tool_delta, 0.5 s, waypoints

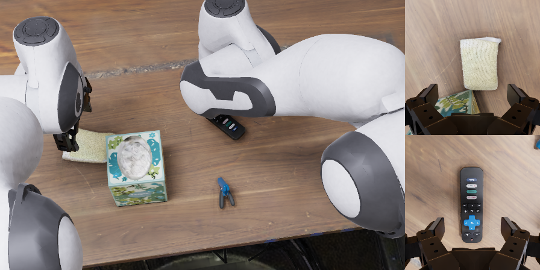R 36 1042 600, 0 100 0, -67 0 -74, 70. L -253 996 508, 0 100 0, 19 0 98, 85. Camera 1133, 0 90 44, 100 0 0

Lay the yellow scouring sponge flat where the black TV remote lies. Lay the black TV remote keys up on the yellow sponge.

R500500500500500500501 L505515547500500500500
